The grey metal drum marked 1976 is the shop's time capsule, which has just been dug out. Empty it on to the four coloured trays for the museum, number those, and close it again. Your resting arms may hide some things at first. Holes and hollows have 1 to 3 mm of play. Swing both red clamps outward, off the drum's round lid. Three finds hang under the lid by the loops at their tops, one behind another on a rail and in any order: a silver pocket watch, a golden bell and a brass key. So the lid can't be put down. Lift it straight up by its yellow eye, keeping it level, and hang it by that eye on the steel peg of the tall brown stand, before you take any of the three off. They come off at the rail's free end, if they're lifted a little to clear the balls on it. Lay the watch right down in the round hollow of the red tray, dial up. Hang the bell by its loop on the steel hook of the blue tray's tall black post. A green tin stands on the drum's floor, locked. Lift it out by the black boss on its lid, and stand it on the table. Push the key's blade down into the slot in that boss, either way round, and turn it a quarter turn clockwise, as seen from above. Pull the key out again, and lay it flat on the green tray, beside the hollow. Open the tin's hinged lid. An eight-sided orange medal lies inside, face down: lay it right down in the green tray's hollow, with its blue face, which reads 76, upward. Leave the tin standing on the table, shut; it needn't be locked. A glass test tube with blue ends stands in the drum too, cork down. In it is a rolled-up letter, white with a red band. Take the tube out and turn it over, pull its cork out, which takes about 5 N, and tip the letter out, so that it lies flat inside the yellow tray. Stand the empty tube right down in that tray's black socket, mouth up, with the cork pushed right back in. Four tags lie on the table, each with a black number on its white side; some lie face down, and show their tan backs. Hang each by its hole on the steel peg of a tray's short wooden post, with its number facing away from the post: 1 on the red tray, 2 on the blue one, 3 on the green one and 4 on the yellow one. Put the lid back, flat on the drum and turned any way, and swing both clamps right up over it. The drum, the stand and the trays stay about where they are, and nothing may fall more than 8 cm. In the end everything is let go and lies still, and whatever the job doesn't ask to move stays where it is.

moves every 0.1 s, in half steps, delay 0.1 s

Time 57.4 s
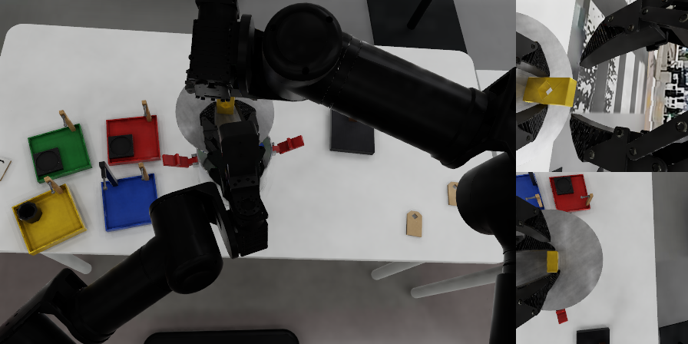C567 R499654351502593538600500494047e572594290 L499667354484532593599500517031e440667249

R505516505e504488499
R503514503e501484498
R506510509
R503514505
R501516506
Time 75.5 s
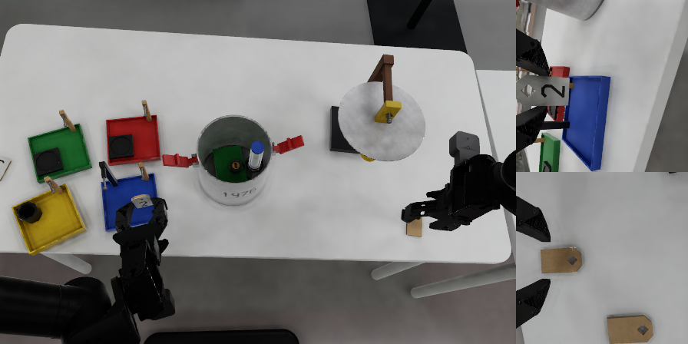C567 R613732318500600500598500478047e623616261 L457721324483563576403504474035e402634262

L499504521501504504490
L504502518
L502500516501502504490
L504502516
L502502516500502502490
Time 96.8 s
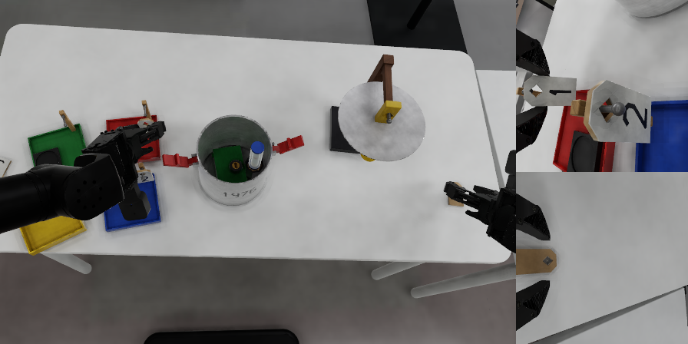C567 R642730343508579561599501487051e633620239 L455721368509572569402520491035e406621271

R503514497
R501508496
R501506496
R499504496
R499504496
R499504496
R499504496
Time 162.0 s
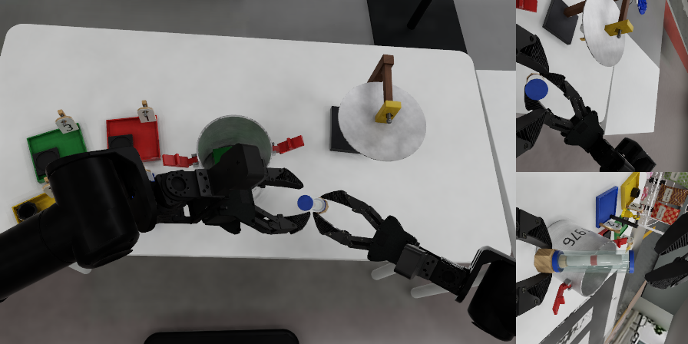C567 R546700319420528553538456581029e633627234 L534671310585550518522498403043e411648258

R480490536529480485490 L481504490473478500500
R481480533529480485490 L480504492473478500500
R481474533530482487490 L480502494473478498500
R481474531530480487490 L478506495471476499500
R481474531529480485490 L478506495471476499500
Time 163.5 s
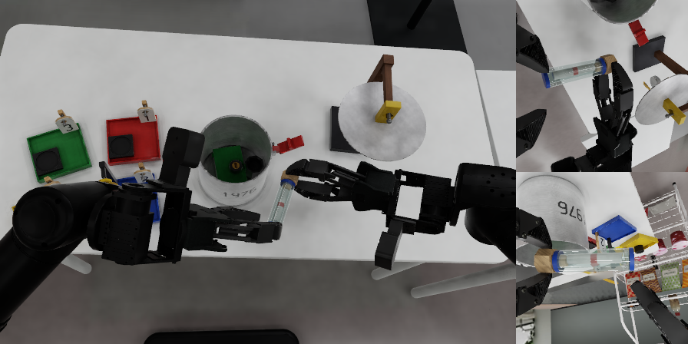C567 R529687327409533525473407525029e626630249 L520674301574564521566437460043e411658246

R482476475528480487490 L482510484471480499500
R482478475529480485490 L489508490484488500500
R482478475529480485490 L496504499
R482476474530480487490e506494492
R482476474530480487490e506496492
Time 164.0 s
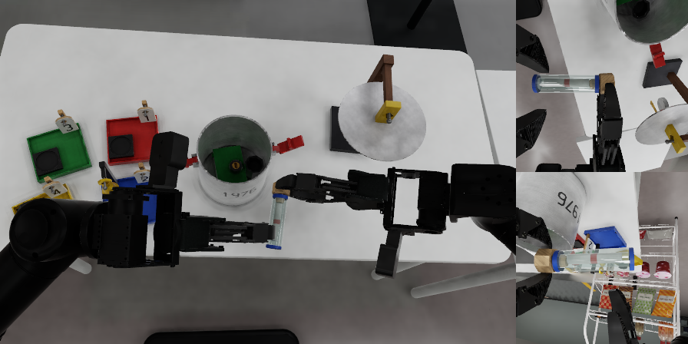C567 R525682320410541518458410493029e628626249 L517675299572567519570432478043e410659242

R490486482515488492490
R490490482513490493490
R490492482518488490490
R488486484517488492490
R496492493509494496490
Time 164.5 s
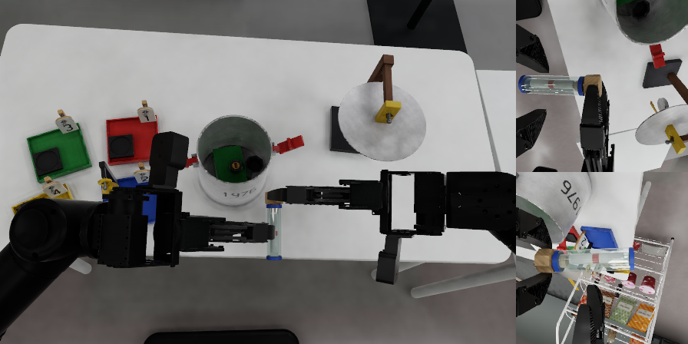C567 R521678315412546514452417472029e629625248 L517675299572567519570432478043e410659242

R498496492509494496490
R498496490511492493490
R494490491511492495490
R494492491511492495490
R495494489511492493490
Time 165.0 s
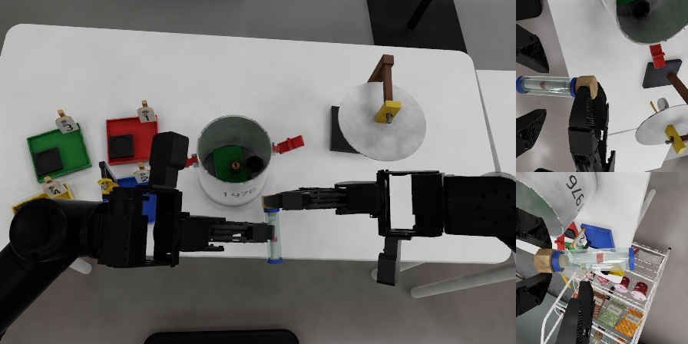C567 R519677313414549512451422461029e629624248 L517675299572567519570432478043e410659242

R496494493507496496490
hold
hold
R504502501
R504502501
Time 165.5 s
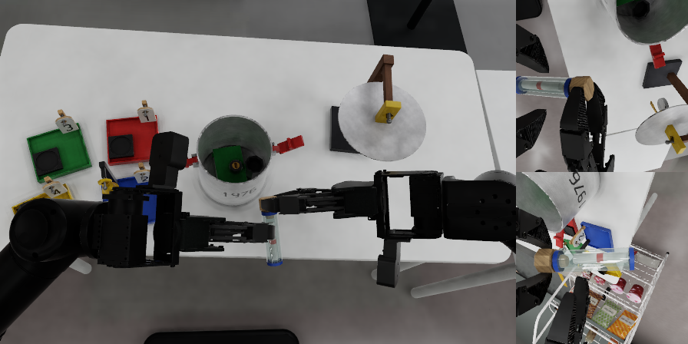C567 R518676311414550512450425456029e629623248 L517675299572567519570432478043e410659242

hold
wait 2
L507508503502498500500
L513518503504498499500
L520518497503500497500
L518516496
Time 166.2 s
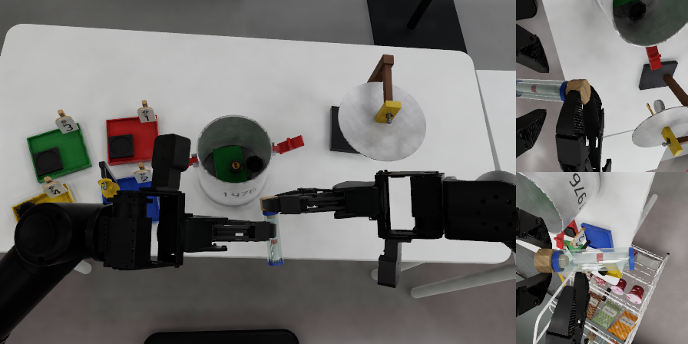C567 R519676312414550512450425456029e629623248 L518677300571567522570433477043e411660241

L514514497502500500500
L510508498
L511506495500500498500
L512508497
L512512497501498498500
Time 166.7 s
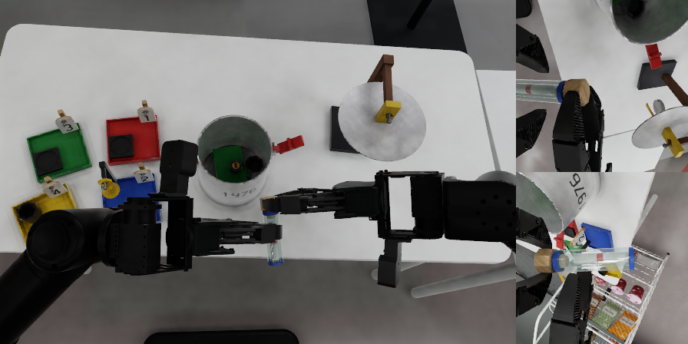C567 R519676312414550512450425456029e629623248 L521680301571566524570433476043e413662240

L510512500
L509506494500500498460
L505500497500500498460
L503500495500502500465
L501500498500502500472
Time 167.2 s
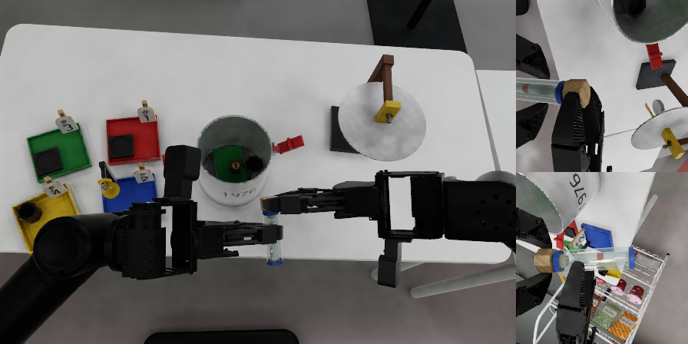C567 R519676312414550512450425456029e629623248 L522682301571565526570433477028e414663238

L503500497500500500472
L503500497500500500472
hold
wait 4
R498494509
R496490517
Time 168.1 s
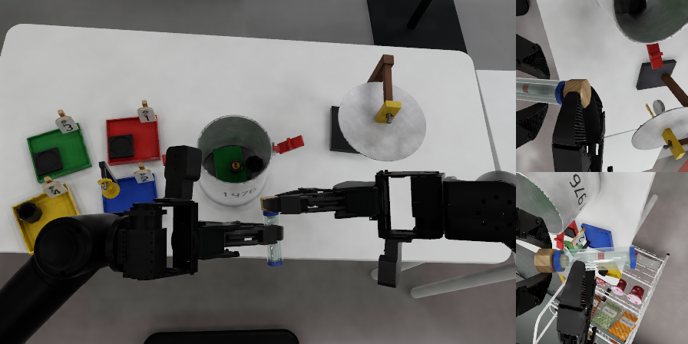C567 R519676312414550512450425457029e629623248 L522682301571566526570433477028e414663238

R493484524
R493484524
R497488523
R501492522
R500494518
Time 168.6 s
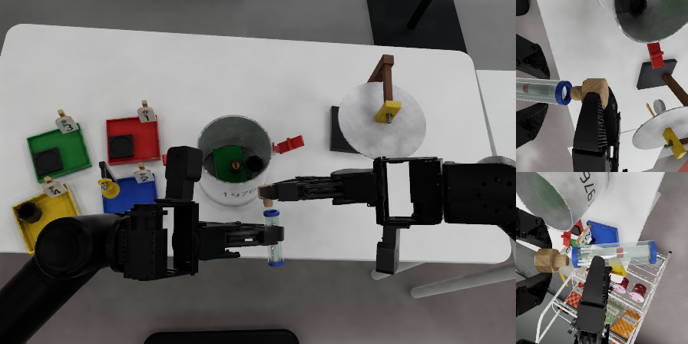C567 R517673316414549512451425457029e627624251 L523682300571566526570433477028e414663238

R500494516
R502494516
R502494516
R501496514
R500500508
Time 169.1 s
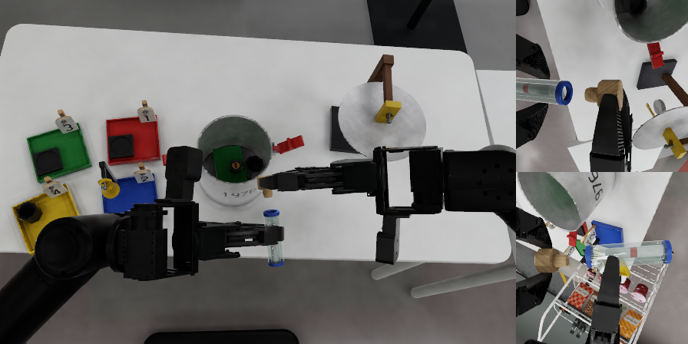C567 R517671320414549512451425457029e626624254 L523682300571566526570433477028e414663238

R501502506
R503502503
R503502503
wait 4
L501508487
L504516474
L474508484498492499490
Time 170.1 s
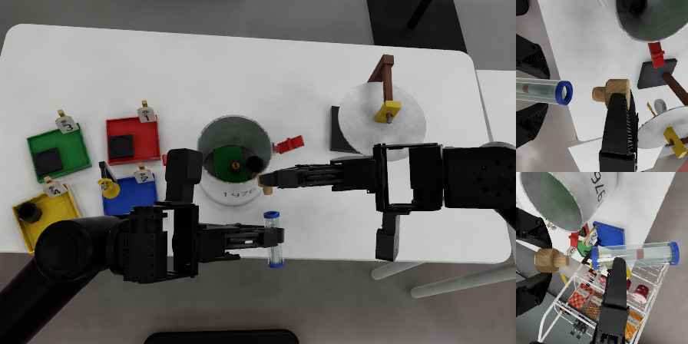C567 R517671321414550512450425456029e625624254 L523683299571565526570433476028e413663237

L442494499496484499490
L427488513496478501490
L452492507498486500490
L452494505498488500490
L438490508496482499490
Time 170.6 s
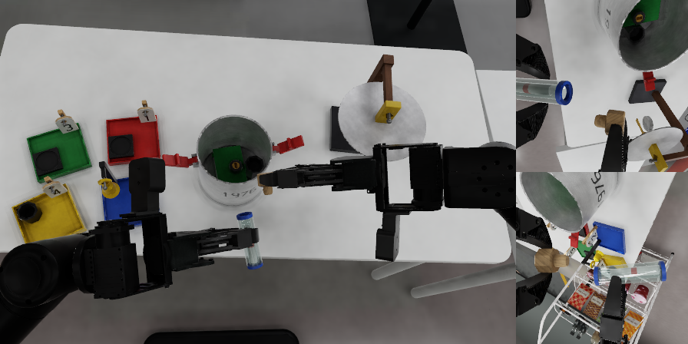C567 R517671321414550512450425456029e625624254 L510681299568566532572432487028e406661228

L427488513496478501490
L454492507498486500490
L452494507498486500490
L438492508496482499490
L427490511496480501490
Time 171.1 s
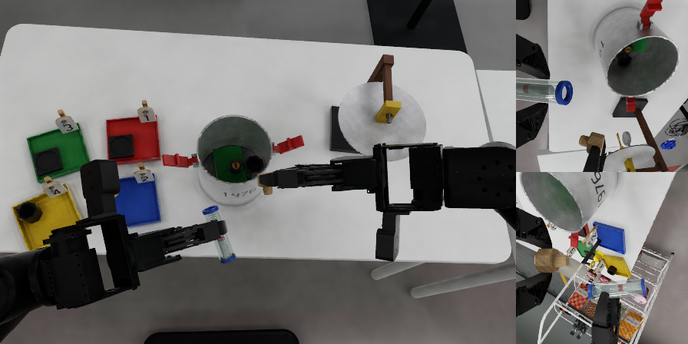C567 R517671321414550512450425456029e625624254 L496679301563567540573431500028e398657219

L450494507496486501490
L450496506498486500490
L435496505496480499490
L425494505496476499490
L451496503498486500490
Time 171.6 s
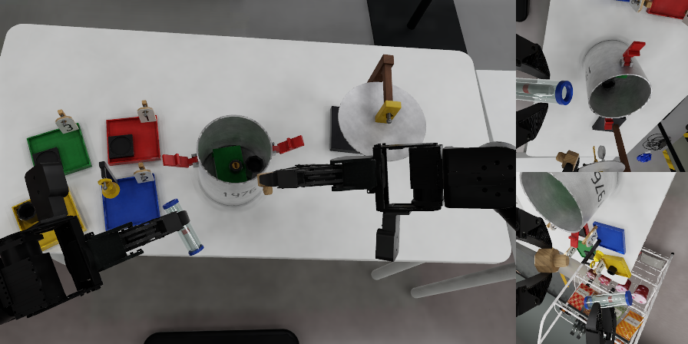C567 R517671321414550512450425456029e625624254 L480677303556568548571431514028e392651209

L451506499496484501490e493484461
L436512497496476499490
L433514493494474499490
L432516491493472497490
L430518490495470497490
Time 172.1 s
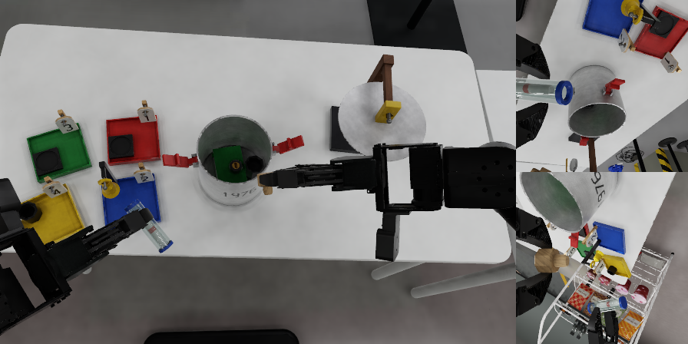C567 R517671321414550512450425456029e625624254 L465678302547569555567431529028e393648196

L436518490496474499490
L438518488496474499490
L430520490495470497490
L440518489495474497490
L440516489496474499490
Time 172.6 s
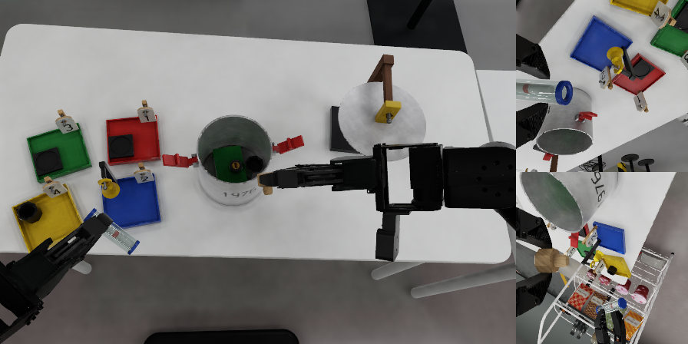C567 R517671321414550512450425456029e625624254 L449683300534570562555431547028e400649180

L434516489495470497490
L444516490495474497490
L444518490495474497490
L436518488495470497490
L444516490496476499490
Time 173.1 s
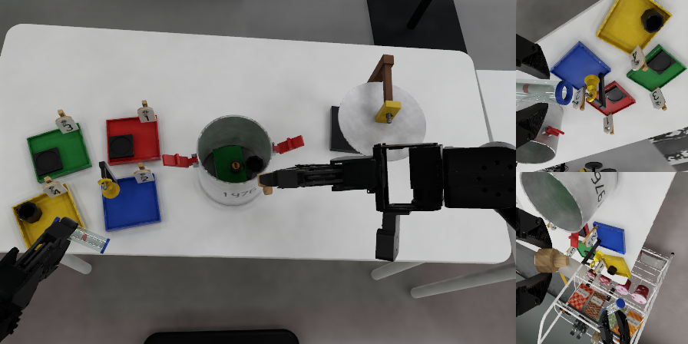C567 R517671321414550512450425456029e625624254 L434686298521571567540431561028e408650171

L450522495495472497490
L440532500495464495490
L460548513494462493490
L478558528496462493490
L500562535498464490490
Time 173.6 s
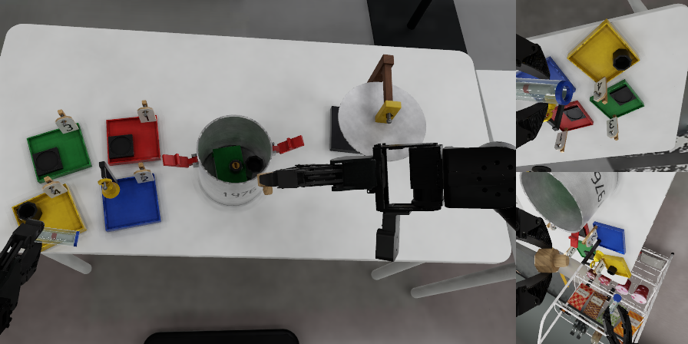C567 R517671321414550512450425456029e625624254 L420694299501574568518433572028e418655169

L504564536498464490490
L510540526498480492490e511524530
L508542527498480492490e500520535
L496554534497470495490
L510544524496480493490
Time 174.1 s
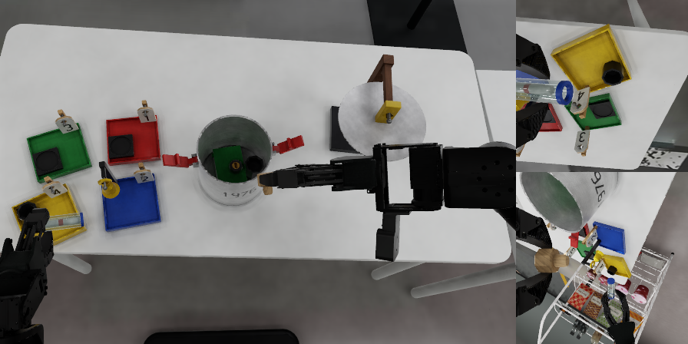C567 R517671321414550512450425456029e625624254 L417707307486575565493434574028e427665178

L508536525499480494490e507520539
L496540526499474496490e502520545
L506544527499480494490
L508526517499490496490
L503520512498490499490e490506527
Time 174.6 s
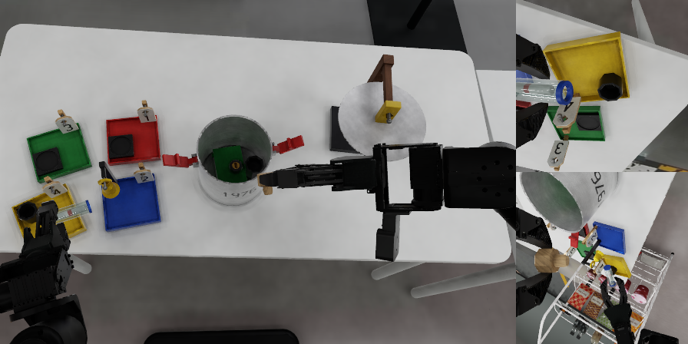C567 R517671321414550512450425456029e625624254 L418716313478576561476435572028e432671189

L499520513498488499490e483506531
L503520514500490498490
L503518512500492498490
L502516510500492498490e487502524
L500514508500492500490e479500525
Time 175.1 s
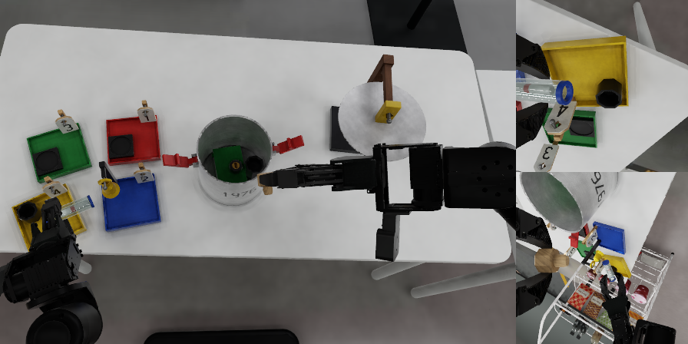C567 R517671321414550512450425456029e625624254 L417721315474577558468436570028e432673195

L502512510498494500490
L504514509498494499490
L501510506
L502506501e486498509
Le483496506
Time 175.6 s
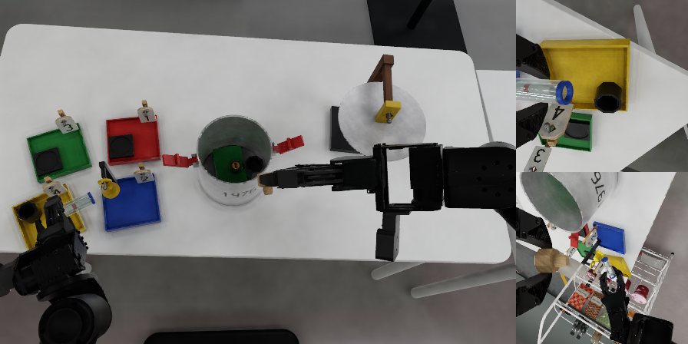C567 R517671321414550512450425456029e625624254 L417724317471578556463437569028e431674199

hold
hold
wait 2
L498506499509500488490
L495512497519500475490
L483512488520498473490
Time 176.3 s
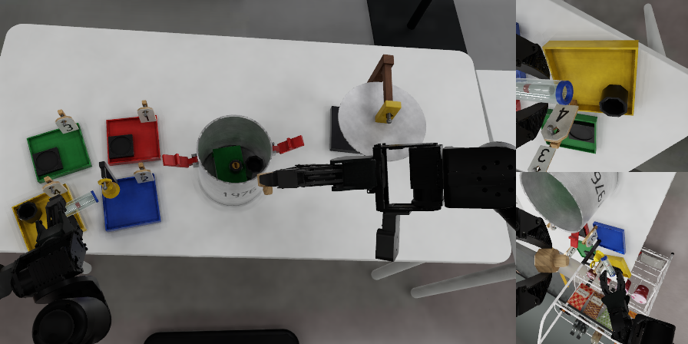C567 R517671321414550512450425456029e625624254 L418725318478576560459436566028e429673197

L481510488520498471490e478478448
L481510488518500471490e475476453
L479508489519500475490
L481508488520498473490
L481506488518498471490
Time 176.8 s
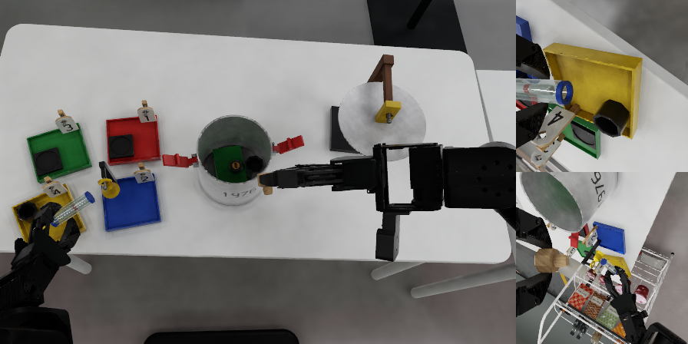C567 R517671321414550512450425456029e625624254 L417727317499567575442439554028e425668185

L479502490518498473490e480482478
L482498492520498473490e478484485
L485502489518500471490
L486502491518500471490
L484500491518498473490
